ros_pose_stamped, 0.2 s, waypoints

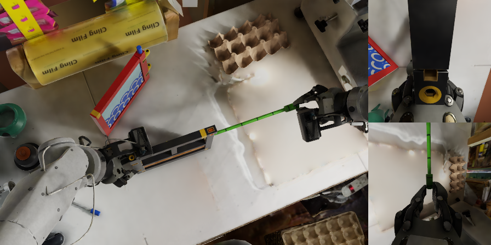R 408 -397 116, 46 47 -75, 87 -6 49, 15. L 434 47 69, 0 -47 -88, -100 2 -1, 19. Camera 200 2 1063, 28 -12 -95, -39 -92 0
right_pose: {position: {x: 0.4082, y: -0.3974, z: 0.1160}, orientation: {x: 0.637, y: 0.685, z: 0.354, w: 0.008}}
right_gripper: {position: 0.0145}
left_pose: {position: {x: 0.4344, y: 0.0473, z: 0.0692}, orientation: {x: 0.677, y: -0.695, z: 0.172, w: 0.170}}
left_gripper: {position: 0.0189}

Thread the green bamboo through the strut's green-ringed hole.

right_pose: {position: {x: 0.4090, y: -0.3924, z: 0.1140}, orientation: {x: 0.635, y: 0.687, z: 0.354, w: 0.010}}
right_gripper: {position: 0.0000}
left_pose: {position: {x: 0.4344, y: 0.0475, z: 0.0690}, orientation: {x: 0.676, y: -0.694, z: 0.174, w: 0.173}}
left_gripper: {position: 0.0043}
